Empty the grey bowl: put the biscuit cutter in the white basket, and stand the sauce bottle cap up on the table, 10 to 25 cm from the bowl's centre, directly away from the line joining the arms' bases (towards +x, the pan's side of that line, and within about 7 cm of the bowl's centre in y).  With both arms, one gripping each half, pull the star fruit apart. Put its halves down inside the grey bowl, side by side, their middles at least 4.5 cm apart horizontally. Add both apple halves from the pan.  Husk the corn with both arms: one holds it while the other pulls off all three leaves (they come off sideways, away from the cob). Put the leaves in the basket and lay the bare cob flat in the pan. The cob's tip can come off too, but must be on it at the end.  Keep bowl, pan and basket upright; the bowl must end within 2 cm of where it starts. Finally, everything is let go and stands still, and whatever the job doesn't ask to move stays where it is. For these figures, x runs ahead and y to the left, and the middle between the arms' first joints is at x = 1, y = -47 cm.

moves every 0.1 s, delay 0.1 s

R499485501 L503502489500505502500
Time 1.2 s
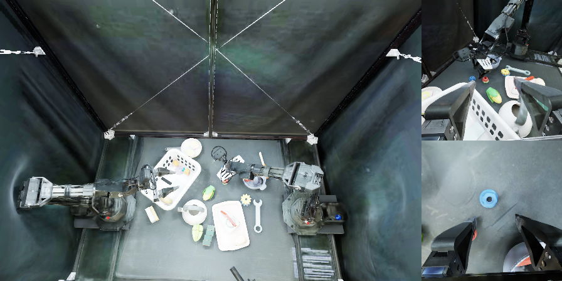C563 R527806362496595530576483563062 L467750331596514526527488405061

R498470502 L505503478500509505500
R495470503 L505502481501508504500
R494462504502500503500 L505499479501508504500
R496457503 L505499476501510505500
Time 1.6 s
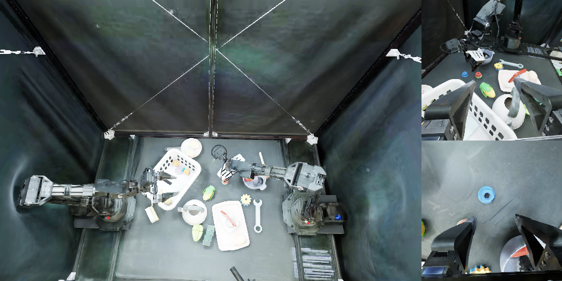C563 R528802361499596529576482563062 L468752325596519518521488403061

R496450503502499502500 L506499471501512505500
R501450501501494501500 L504499467502513506500
R507451499499490501500 L503500465503514508500
R507461500499492501500 L502499472502511506500
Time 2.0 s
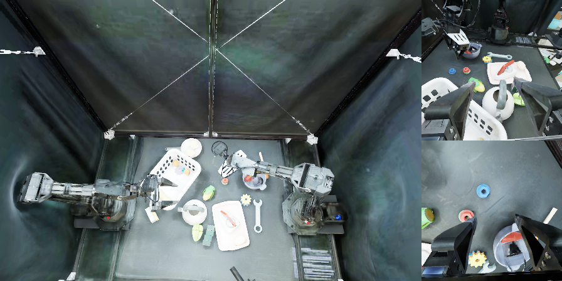C563 R529788361499596528572481567062 L469754314596528504507490401061

R511467501499489501500 L499500471503512507500
R517471501498484500500 L497501468504514508500
R521474500498481500500 L493502463505516510500
R523480499498481500500 L490502463506516511500
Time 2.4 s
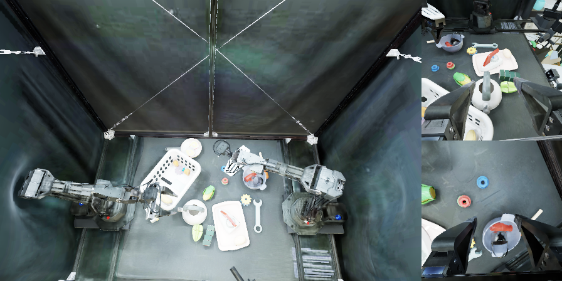C563 R533778360495597525558483579062 L467757303592539490492494401061

R523485498498480499500 L487502466508515511500
R522488497498479499500 L485502469509514511500
R522491496498479500500 L483501472511514511500
R522493496498480501500 L481500475512513511500
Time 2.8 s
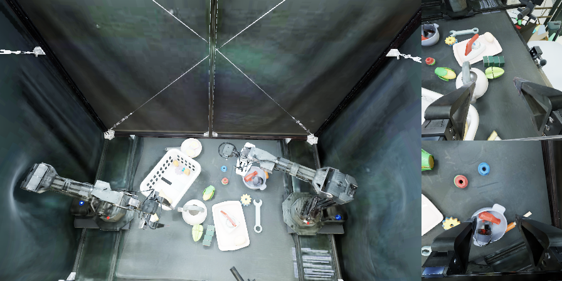C563 R541774358491598520534484593062 L462760291581554479475500403061

R520494496499480501470 L479499480513512511500
R519495496500480501470 L478498483513511510500
R518498495500480502481 L477495488514509509500
R518498495500480502500 L477493492516508509500
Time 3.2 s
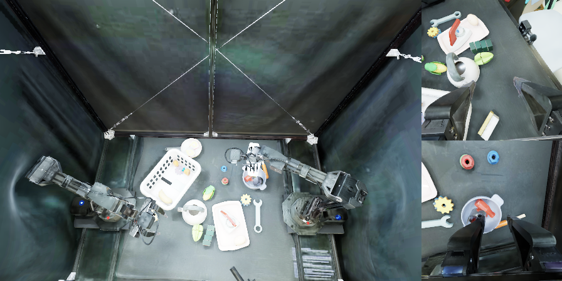C563 R548772356486598515508486599034 L453762284569569477461509409061

R518499495501480502500 L478490497516507508500
R517499494502480503500 L479489501516505507500
R516501494502480503500 L484488503513503505500
R515501493502480503500 L488488503511502503500
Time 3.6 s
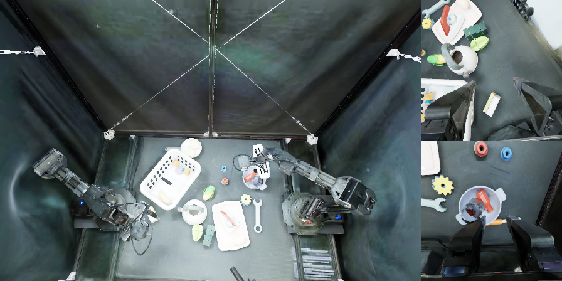C563 R554772354480597512481484597032 L444761283559579486451522415061

R515502493502480503500 L495490503506501500500
R515502492503480503500 L500492502
R514503492503480503500 L502494500
R513503492504480503500 L503494500
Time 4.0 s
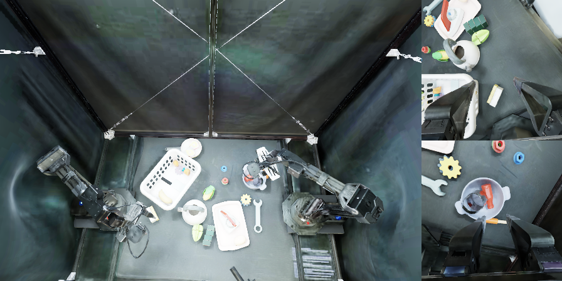C563 R560772351474596510456479587032 L442759284557582492449527418061

R512504492504481504500 L502495499
R512504492505481504500 L502495499
R511505492505481504500 L502495500
R511506492506481504500 L502495500
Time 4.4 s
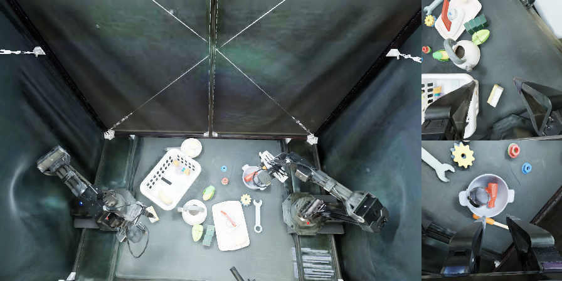C563 R564773347468594509435471571032 L442759284557581492450527418061

R510507492506482503500 L502495499
R510506492507482503500 L502495499
R509507491507482503500 L503495499
R509507491507483503500 L503495499
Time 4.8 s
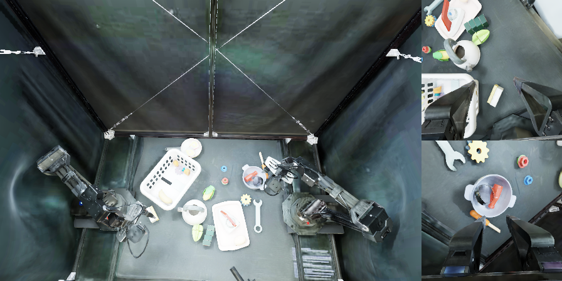C563 R568774344462592510421462548032 L442759284557581492450527418061

R505506495504490503500 L503495499
R504506496504491502500 L502494499
R504506495504490502500 L502494499
R504506495504489502500 L502495499
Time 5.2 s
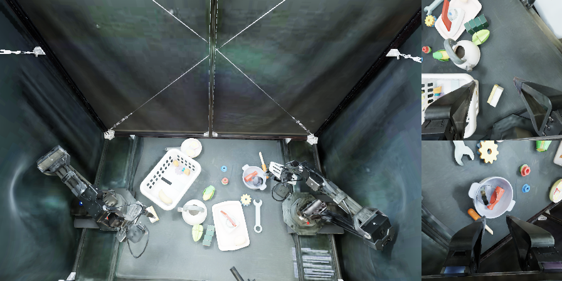C563 R570775342457590511416456531032 L442759284557581492450527418061

R504506495504490502500 L503494499
R504507495505490502500 L503495499
R504507494506490502500 L503494499
R503506497503494501500 L502495499
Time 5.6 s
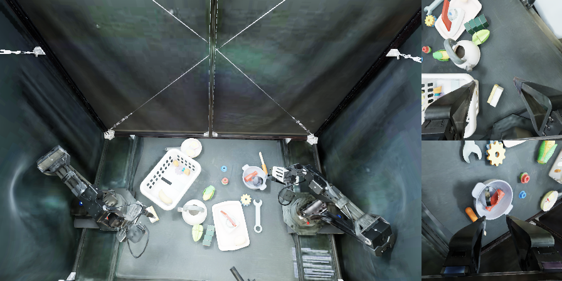C563 R572777340453587512414452514032 L442759284557581492450527418061

R501504499 L502494498
R500503500 L502494498
R500503500 L503494499
R500503500 L503495499
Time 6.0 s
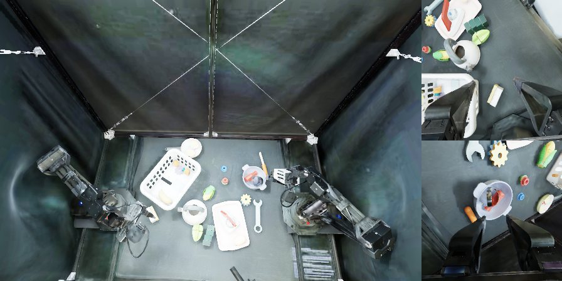C563 R573777339452587513414451509032 L442759284557581492450527418061

R500503500 L503495499
R500503500 L502495499
R500503500 L502495499
R500503500 L503495499
R500503500 L503495499
R500503500 L503495499
R500503500 L502495499
R500503500 L502495499
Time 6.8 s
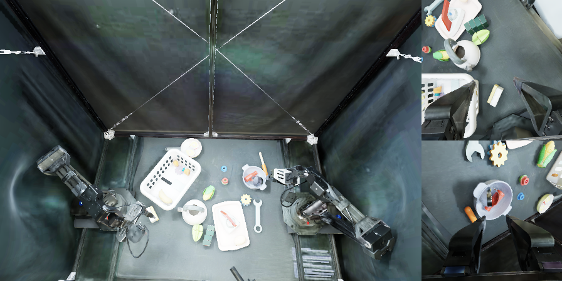C563 R573777339452587513414450509032 L442759284558581492450527418061

R500502500 L503495499
L503495499
L502495499
L503495499
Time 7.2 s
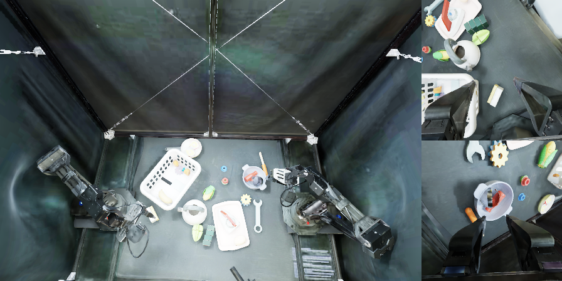C563 R573778339452587512414451510032 L442759284558581492450527418061

L503495499
L502495499
L503495499
L503495499
L502495499
L502495499
L502495500
L502495500
L503495500
R496509499501500500494 L502495499
R493518498503500499494 L502495499
R491526497504500499500 L503495499
R490526496504499500500 L503495499
R493519497 L502495499
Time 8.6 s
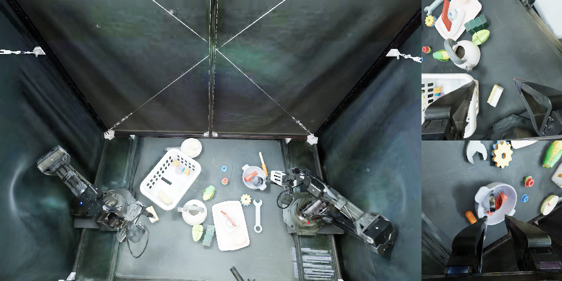C563 R571784339453587515413451509027 L442759284558581492450527418061

R494516498502500500500 L502495499
R494515499 L502495499
R494513498 L503495499
R495510499 L503495500
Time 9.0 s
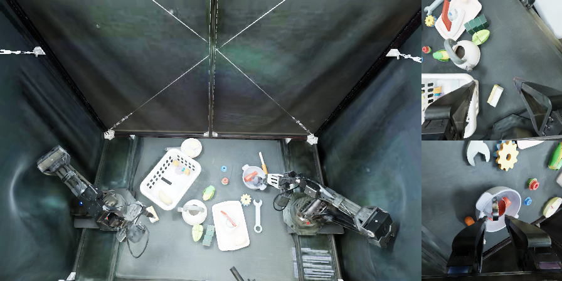C563 R569790339453587517413451508027 L442759284558581492450527418061

R495509499 L502495499
R495508499 L502495499
R495507499 L502495499
R495507500 L502495500
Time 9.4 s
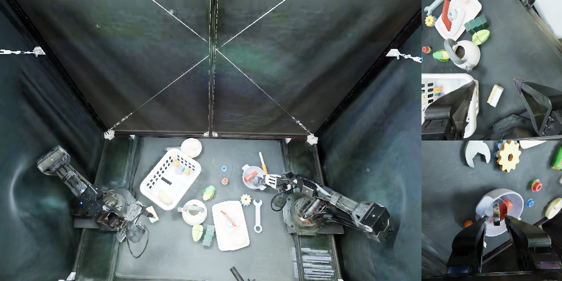C563 R567793339453587517413451509027 L442759284558581492450527418061

R496506499 L503495499
R498504498 L503495499
R499502498 L502495499
R499500498 L502495499
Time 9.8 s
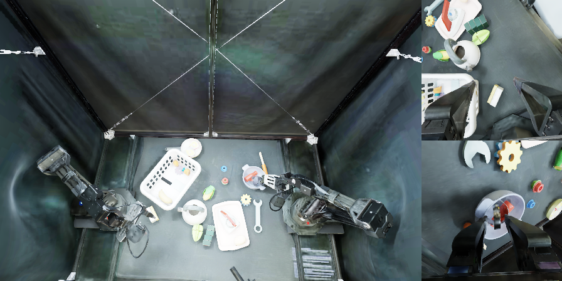C563 R567795340453587517413451509027 L442759284558581492450527418061

R499500498 L502495499
R499500498501499500473 L503495499
R499500498501499500473 L502495500
R499500498501499500486 L502495500
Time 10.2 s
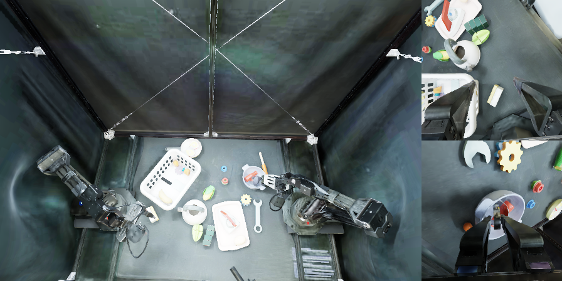C563 R566795340453587517413451509012 L442759284558581492450527418061

R500500498500500500490 L503495499
R500500498500500500491 L503495499
R500500497500500500491 L502495499
R500500497 L502495499
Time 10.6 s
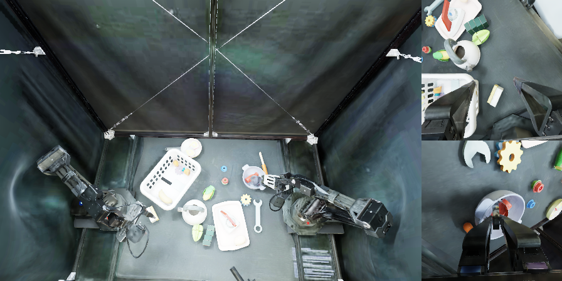C563 R566795340453587517413451509010 L442759284558581492450527418061

R500501498 L502495499
R499500498 L503495499
R499500498 L503495499
R499500498 L503495500
R499500498 L503495500
R499500498 L502495499
R499500498 L502495499
L502495499
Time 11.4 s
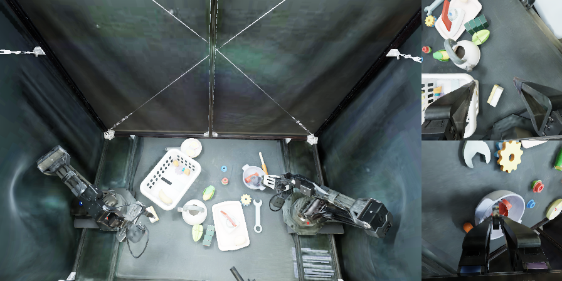C563 R566795340453587518413452509010 L442759284558581492450527418061

L503496499
L503495500
L502496500
L502496499
L502496499
L502496500
L502496500
L502496500
L502496500
L501497499
L501498500
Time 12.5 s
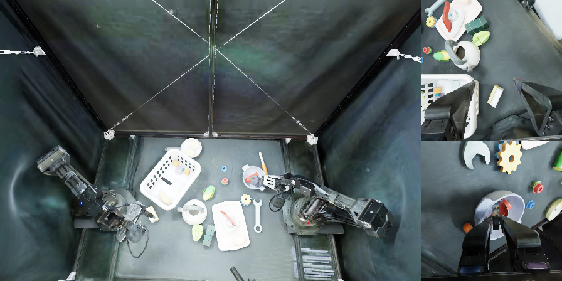C563 R566795339453587517413451509010 L442758284558581491450527418061

L501498500
hold
R496487500500499500491
R492473501500498501491
R489460502
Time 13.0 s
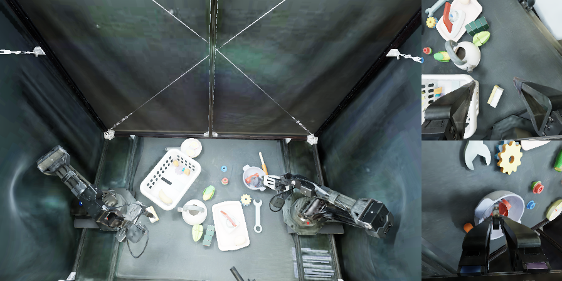C563 R566793338454587516413452509010 L442758284558581491450527418061

R489453504
R488449506500503502491
R488447507498507502491
R483451510496512503491
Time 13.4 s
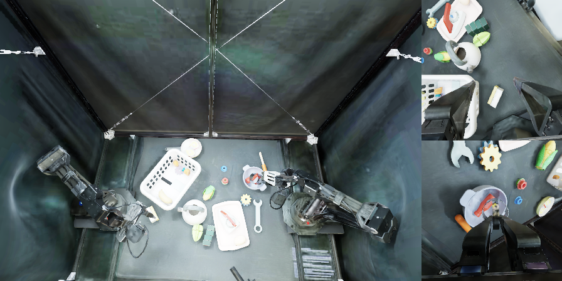C563 R563779339454587515413452512010 L442758284558581491450527418061

R479456512495516504491
R475465513494518504491
R473472513493518505491
R470477513493518506491
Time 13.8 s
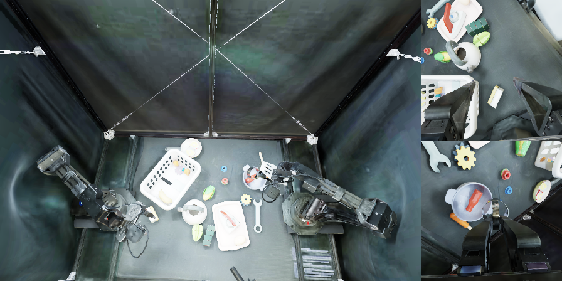C563 R557767342454587517420451534010 L442758284558581491450527418061

R469478513493519506491
R468479511493519506491
R467479510493518507491
R466481509492518508491
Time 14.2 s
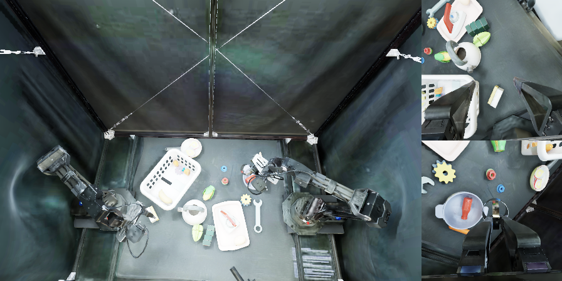C563 R547763345455587518433454558010 L442758284559581491450527418061

R465481509493518508491
R464481509493518508491
R463480507493518508491
R463481506493518509491
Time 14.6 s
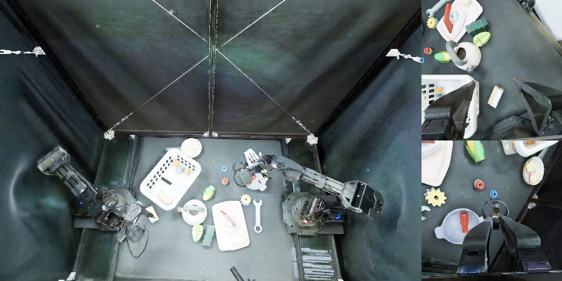C563 R537760347454587519453458577010 L442758284559581491450527418061

R463482505493518509491
R462483503492518509491
R461483503492518509491
R461483501493518510491
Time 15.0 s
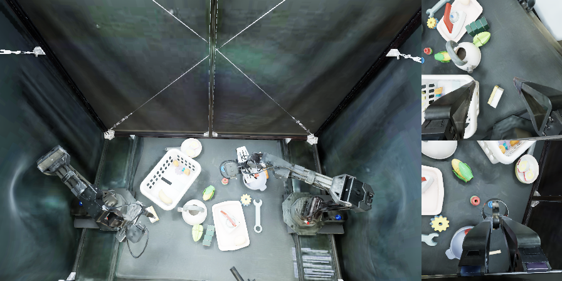C563 R525758348454586520476466591010 L442758284559581491450527418061

R462484501493517510491
R461483499493517510491
R461483499492517510491
R459483497492517510491
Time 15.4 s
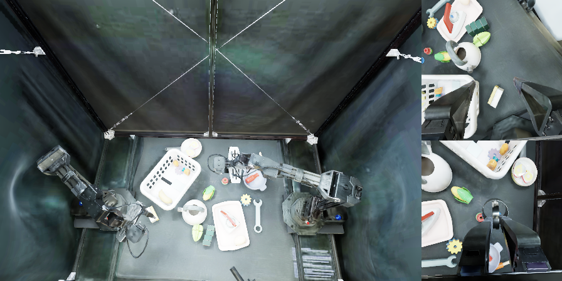C563 R513757347452585521501476597010 L442758284559581491450527418061

R459484497492517511491
R457484497493516510491
R455482497493515510491
R463482498495511509491
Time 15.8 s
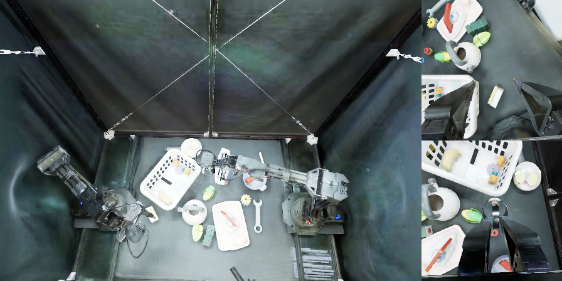C563 R500757345451584522524489596010 L442758284559581491450527418061

R463481500497508508491
R460481502497507508491
R456480503497508508491
R470480502499505507491
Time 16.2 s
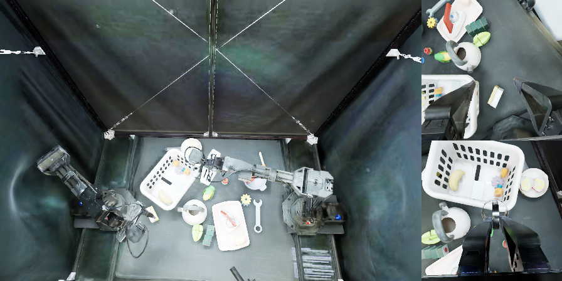C563 R487758345449583522536498593010 L442758284559581491450527418061

R469480504501502506491
R464479507501501505491
R458480509501502505491
R471479507501501505491
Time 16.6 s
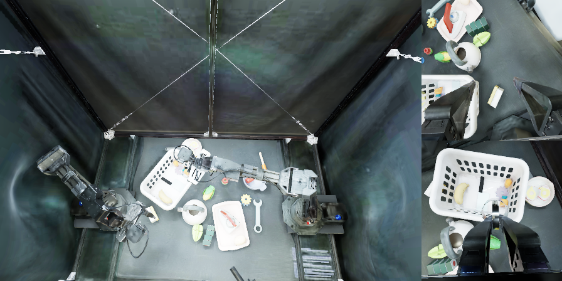C563 R475758346449583522540500592010 L442758284559581491450527418061

R474488506501500503491
R472496506501500502491
R472499506501499501491
R482505504500499500491
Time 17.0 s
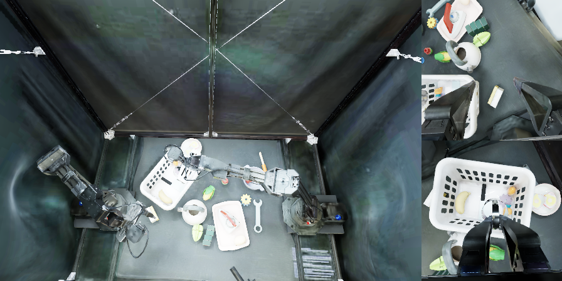C563 R466763347451585522541500591010 L442758284559581491450527418061

R490511503499499498491
R495504503
R497506502499499499491
R499510503499500498491
